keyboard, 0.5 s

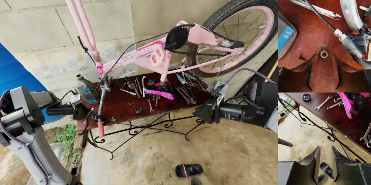R 226 407 264, -69 42 60, 65 0 76, 23. L -350 538 368, 79 49 37, 42 1 -91, 31. Camera 558, -5 72 70, 100 7 0

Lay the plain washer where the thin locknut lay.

L> d1 f3 w1
